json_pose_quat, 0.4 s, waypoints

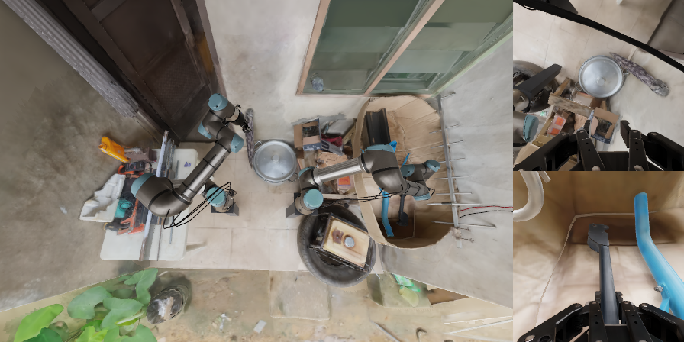R 80 -1000 31, -41 0 -91, 0 100 0, 25. L 381 108 420, 18 -38 -91, 91 42 0, 50. Camera -204 33 1351, 32 2 -95, 3 -100 -1
{"right": {"position": [0.080, -1.000, 0.031], "rotation": [0.207, 0.002, -0.978, -0.001], "gripper": 0.025}, "left": {"position": [0.381, 0.108, 0.420], "rotation": [0.184, 0.527, 0.821, -0.116], "gripper": 0.050}}

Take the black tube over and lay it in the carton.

{"right": {"position": [0.079, -1.000, 0.030], "rotation": [0.208, 0.002, -0.978, -0.003], "gripper": 0.000}}
